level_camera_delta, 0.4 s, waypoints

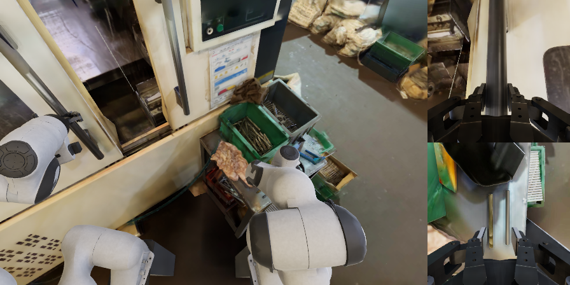R 303 1024 409, 7 100 5, 56 1 -83, 34. L -466 562 438, -30 57 76, -93 1 -38, 27. Camera 1138, 1 85 53, 100 -1 0

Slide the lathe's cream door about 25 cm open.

R500500500500500500501 L500500500500500500540
